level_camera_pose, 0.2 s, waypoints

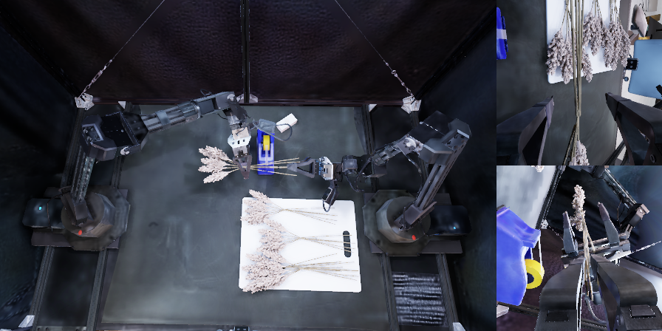R 122 850 308, -100 -3 -2, 3 -89 -46, 4. L -11 854 296, 27 64 -72, 5 -75 -66, 55. Camera 971, 0 94 34, 100 0 0
R531712327400497498503411454004 L497713324527564428505425434055

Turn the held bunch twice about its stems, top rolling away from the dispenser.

R531713326400498498503429429000 L497713325528561426505422437037
